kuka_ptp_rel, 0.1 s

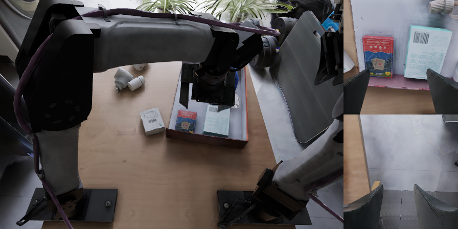R joints -36 89 83 -63 -14 -34, 273 -402 171, 40 0 -92, 0 -100 0, 44. L joints -57 112 92 -56 -19 -49, 244 -95 96, 40 -3 -92, -9 -100 -1, 84. Camera -107 -14 547, 58 1 -82, 1 -100 0

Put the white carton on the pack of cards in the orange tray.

R: GRIP(44.9)
L: PTP_REL {A1 2.27, A2 -3.88, A3 -4.80, A4 0.19, A5 -0.58, A6 -1.77}
L: GRIP(83.8)
